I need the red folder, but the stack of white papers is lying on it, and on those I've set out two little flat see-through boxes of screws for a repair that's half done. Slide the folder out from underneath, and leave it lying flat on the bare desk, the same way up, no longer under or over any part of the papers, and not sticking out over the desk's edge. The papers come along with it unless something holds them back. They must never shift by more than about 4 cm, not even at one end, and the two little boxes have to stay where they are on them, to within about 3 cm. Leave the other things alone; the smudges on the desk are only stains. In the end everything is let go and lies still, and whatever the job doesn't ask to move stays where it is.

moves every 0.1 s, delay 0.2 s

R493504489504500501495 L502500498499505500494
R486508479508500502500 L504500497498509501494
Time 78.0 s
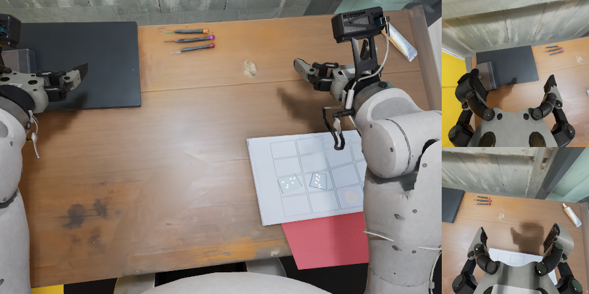C579 R560639319481557580597501523121e579635195 L437637311506559581600502492121e437631188

R485515467507500505491 L503500497497511502485
R489517463507499507493 L506500496496512501489
R492518462507499507500 L505499496497511501493
R497514475502499504500 L502499498499506501500
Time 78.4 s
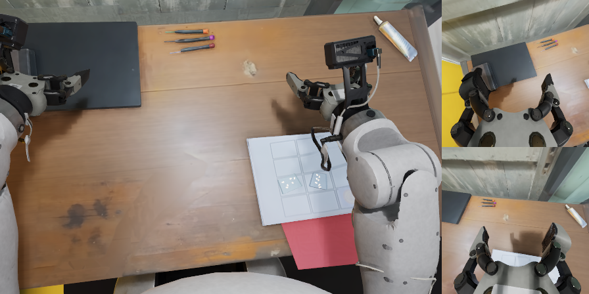C579 R555641311478546586597503523114e577633182 L440638309516562577598502478108e433631189

R500513475501499505494 L505501498498507501489
R502510471505499509494 L511502496496510501489
R503517463504499510500 L511501496496511501493e477493508
R504515475501500505500 L507500498498507501500e478493503
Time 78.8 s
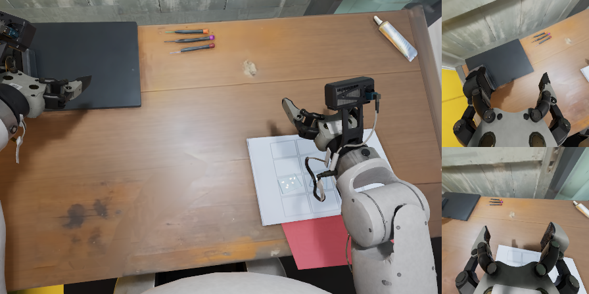C579 R553644301473536589596510526108e577626166 L443638308525565572594502466098e429630191

R505514476500500506493 L508503497498508502489
R506511471502499510493 L518504495497511501489
R509517464501499511500 L519504494496512501493
R510517464501500512493 L525505493496512501488e480491511
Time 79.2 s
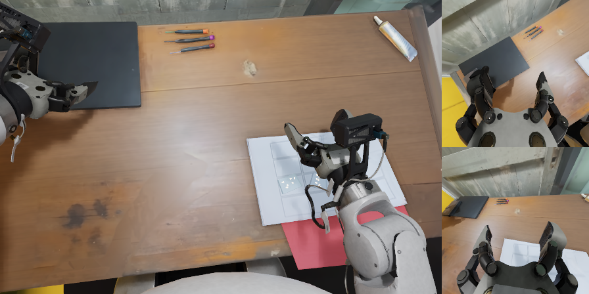C579 R554648290467527590594520528103e577617154 L447639306533568565588501453088e422628193

R511517464500500512494 L529507493495512501489e478490513
R511517467499501511500 L530508493495512502493
R511515469499501511493 L530508494496511502488
R510514470498501511493 L534508493497510501489e491494514
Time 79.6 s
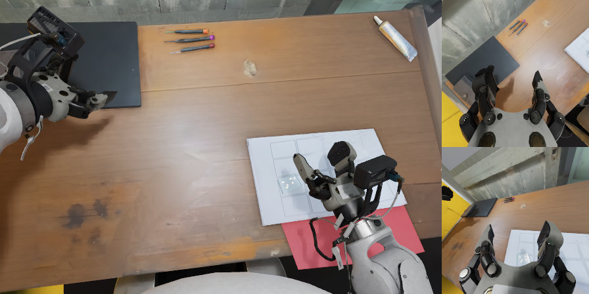C579 R557653276462518591589536530095e578608146 L458641303543572554579499439074e416625197

R511515470498502511495 L537509493496509500493e490493515
R507510481499501507500 L522507495498506501500
R507510482498502507494 L522507496498505501489
R508508478498502510494 L528509495498505501490e499497513
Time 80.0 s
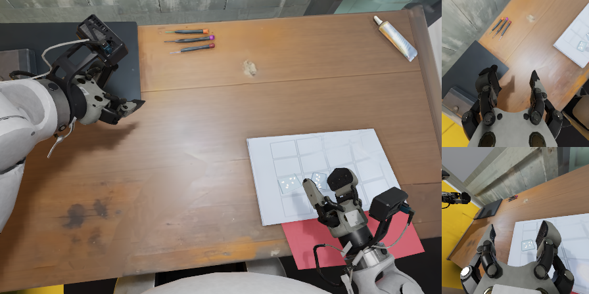C579 R560657265461513591582550528089e579603142 L471644300548575544570496429063e414623203

R510512472496503511500 L537509494497507500493e500497517
R508509482497502506500 L522507496498505501500
R507508483497502506493e514491498 L523506497499503501489
R508507481497503509493e517489498 L529509495498503501489
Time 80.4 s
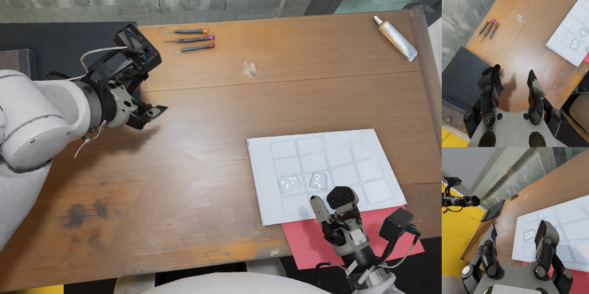C579 R563660257462510592576561524084e580599141 L482648298551577538565495424052e414623208

R506512475495502510495 L537510493498505500493e507500515
R504508483497502507500 L523507497499503500500e498496513
R504508484497503506494 L522508497499503500489
R506507482496504509494e517490500 L528510496499503500489
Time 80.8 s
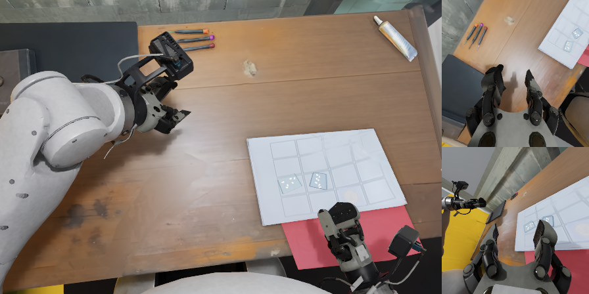C579 R566663250465509593569570519077e584596140 L493651296552578534561493421042e418624212

R507510479495504510500e522488501 L537511494499504500493
R502508485496501506500 L524506497
R502507486496502506493 L524506497499502500490e507499512
R504506484495504508493 L529510497499502500490e510499513
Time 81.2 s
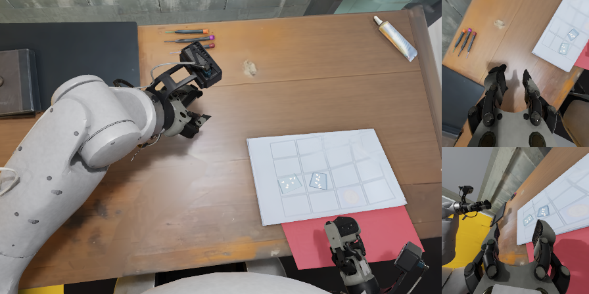C579 R568666243469510595561578512072e588593139 L504655294553579531558493419031e422624215

R505509480493505509500e517489502 L536512494499504500493
R503506487496503506500e520492504 L523507496
R501506487496501506494 L523507497500502500489
R503506486494503508494 L529510498500502500489
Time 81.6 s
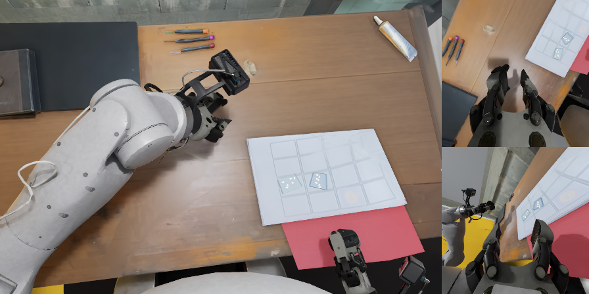C579 R571668238474513596552585503066e591590139 L515659293554580528555491417021e427625219

R503508483493505508500 L537512495500503499493
R501505488496503505500 L523508497
R502505489495503506493e515494505 L523509496500502500489
R503506488494505507493e518492506 L529511497501502500489
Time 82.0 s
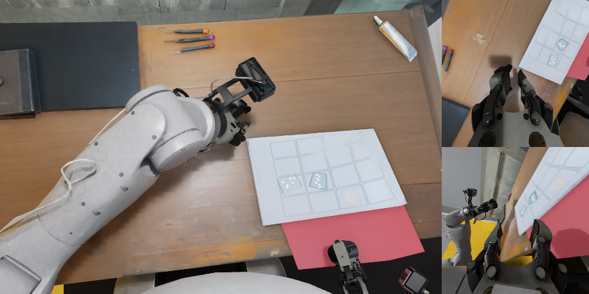C579 R572670232478517596544590494061e595587140 L526663291555579526553491416011e434626221

R501506485493504508500 L536512494501503499500
R500504490495502505500 L522508497
R500503491495502505494 L522509497500502499500
R502505490494505507494 L528512498501503499500
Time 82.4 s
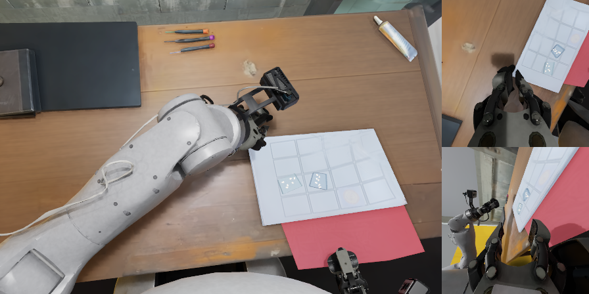C579 R573673228482522596534593485055e600584141 L536667290556579525550492414000e441626223

R501506487493506508500 L535515494502504499500
R500503492495503505500e512495505 L522509497501503500500
R500502492495503505500e514495507 L522510496502504499500
R500504491494504506500 L526513498503505498500
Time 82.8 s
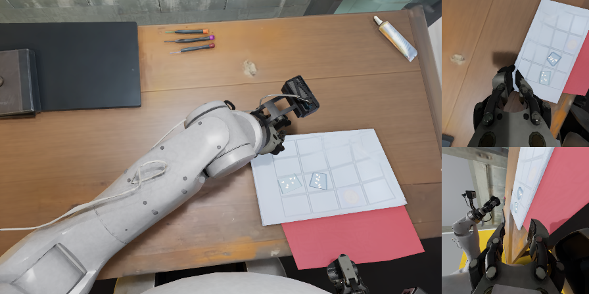C579 R574675224487529595524594475049e602582141 L547672288558578524547493412000e448626224

R499504490494504506500 L527515494503505499500
R500503493495503505500 L521511497502504499500
R500503494495503504500 L517510497503505498500
R499503494496503504500 L513509499503505499500
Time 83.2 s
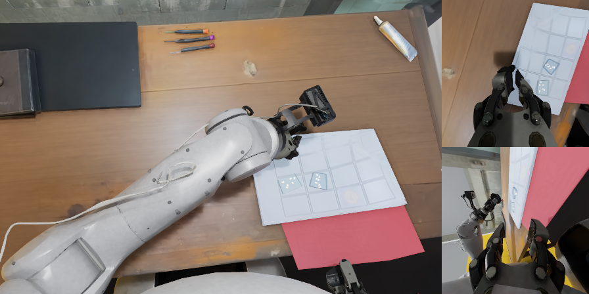C579 R575676221490535593515593467049e605580143 L557677287561575524541495409000e453625225

R499502495496502504500e510498506 L509509498503505499500
R499501496497502503500e511498507 L509505499503504499500
R499501497498501502500 L506505499502503499500
R499501497498501502500 L507503499502503499500
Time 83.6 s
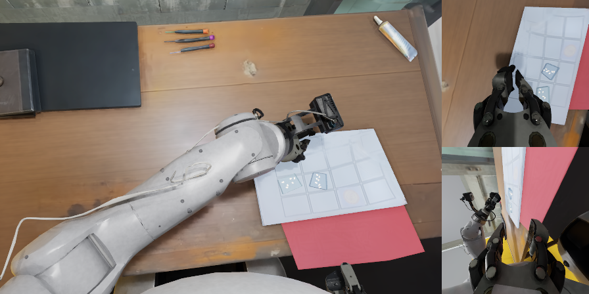C579 R575677219492540591509592461049e608579144 L562680286565573522535498406000e456624227

R500501498498501502500 L505504500501503500500
R499501497497501502500 L506504499501503499500
R499501497498501502500 L506503500502502499500
R499500498 L503503500
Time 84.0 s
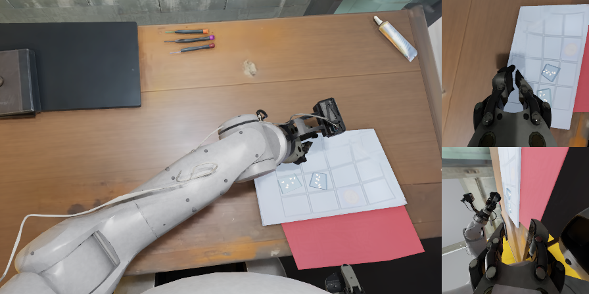C579 R575678218493542590505591458049e610579145 L564682285566572521531499405000e457623228

Re505501504
Re505501504
hold
hold
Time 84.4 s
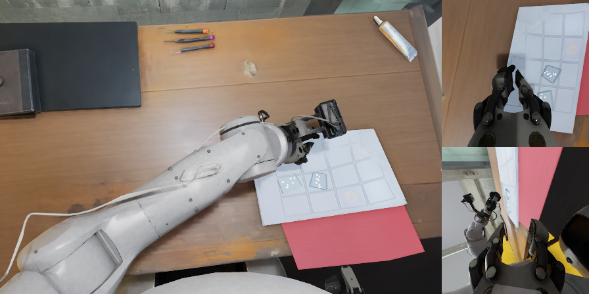C579 R575678217493543590504590457049e610578146 L565683285567571521530500404000e458623228

hold
hold
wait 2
L500502500
L500504500
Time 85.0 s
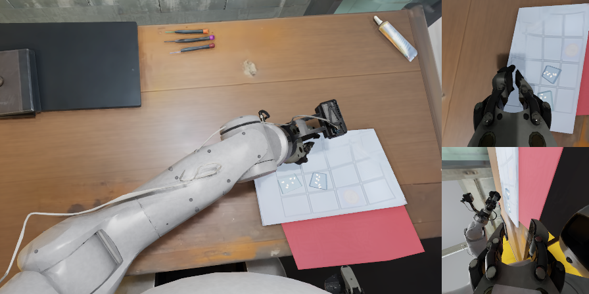C579 R575678217493543590504590457049e611578147 L565683286567571521529501404000e458623228

L500506500
L500506500
L500506500
Re507501506 L500505500
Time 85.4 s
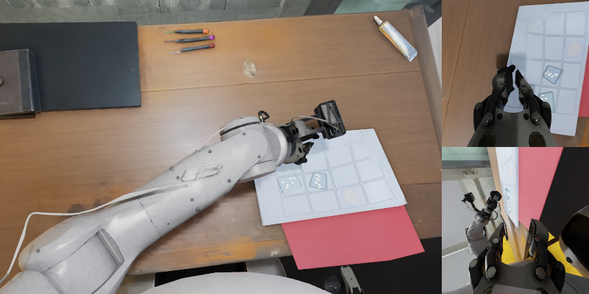C579 R575678217493543590504590457049e611578147 L565684286567571521529501404000e459623228

Re508502507 L500505499
L500506500
L500506500
L499506500
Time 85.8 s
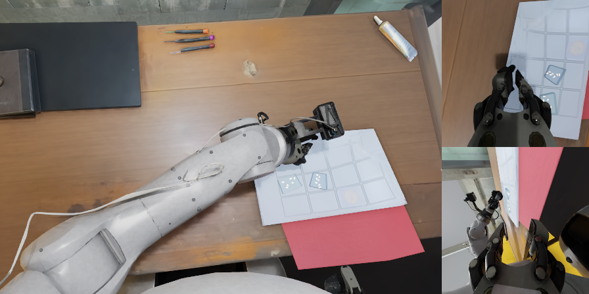C579 R575678217493543590504590457049e613579148 L565686286567571521529501404000e459623228

L500506500e499497505
L499507499e499497505
Re507502507 L497508499
L500500500500500500500
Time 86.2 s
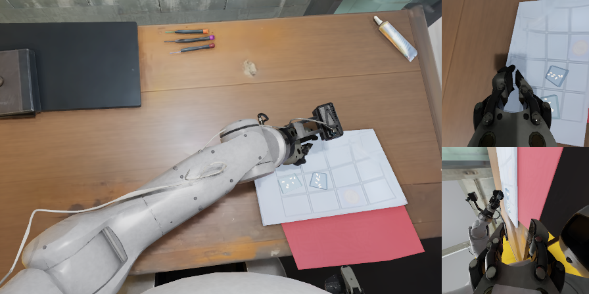C579 R575678217493543590504590457049e613579148 L566688286568570521529501404000e460622229

R500500500
hold
R502500500
R502508496 L499502500
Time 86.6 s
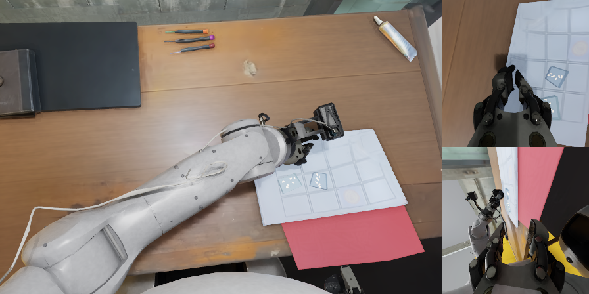C579 R575678217493543590504590457049e614580149 L566688286568570521529501404000e460622230

R502515492501501500500e491512496 L500503500
R501512495e492510496 L500503500
R500510497 L499503500
R499511497 L498504499
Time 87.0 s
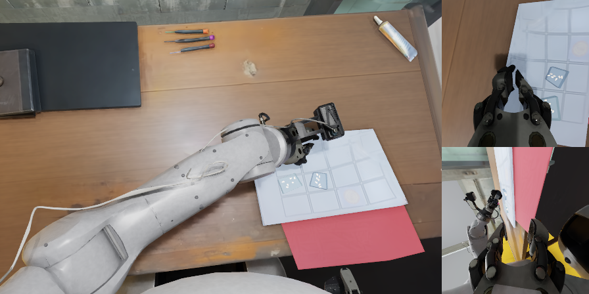C579 R576681215493542590504591458049e613582149 L567688286568570521529501404000e460622230

R500512496 L498504499
R500507498 L498504499
R500506500501500500500 L498504499
R500506501 L498504499
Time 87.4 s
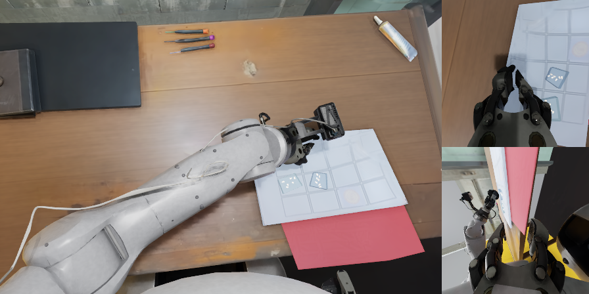C579 R576685214493542590504591458049e611585148 L567688286568570521529501404000e460622230

R499507501 L498504499
R499507501501500500500 L498504499
R500507500 L498504499
R500506500 L498504499e497498505
